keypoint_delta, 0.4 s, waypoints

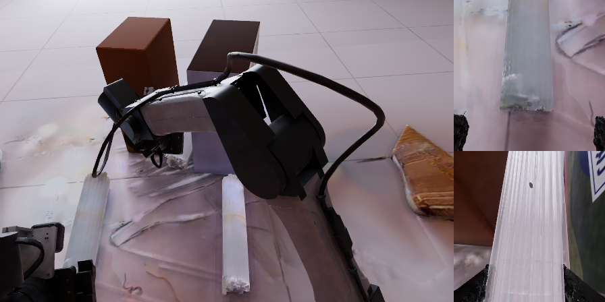R -145 487 574, 8 69 72, 100 -1 -10, 47. L -279 503 250, -9 72 69, 99 -1 14, 90. Camera 585, -2 67 74, 100 2 0

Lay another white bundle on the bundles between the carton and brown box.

R499521514540497498461497506 L500498501506500501497500501
